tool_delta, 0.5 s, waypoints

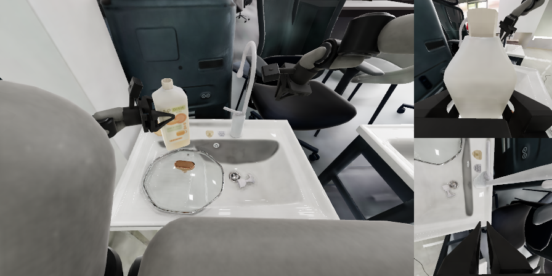R 241 287 468, -20 92 35, -1 -36 93, 10. L -122 311 421, 89 15 42, 43 0 -90, 61. Base. Camera 500, 0 72 69, 100 0 0

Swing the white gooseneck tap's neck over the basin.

R508552479493492500499 L500500500500500500459 B500500500
